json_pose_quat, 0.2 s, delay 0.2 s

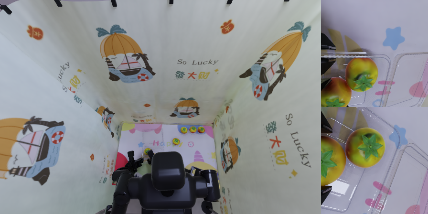R 219 115 33, 45 21 -87, 43 -90 1, 81. L 200 218 51, 43 -36 -82, 2 -91 41, 12. Camera 55 16 1454, 44 1 -90, -3 -100 -2
{"right": {"position": [0.219, 0.115, 0.033], "rotation": [0.054, -0.943, -0.212, -0.253], "gripper": 0.081}, "left": {"position": [0.200, 0.218, 0.051], "rotation": [0.203, 0.953, 0.058, 0.216], "gripper": 0.012}}

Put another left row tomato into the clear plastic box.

{"right": {"position": [0.217, 0.115, 0.049], "rotation": [0.057, -0.943, -0.211, -0.253], "gripper": 0.080}, "left": {"gripper": 0.003}}
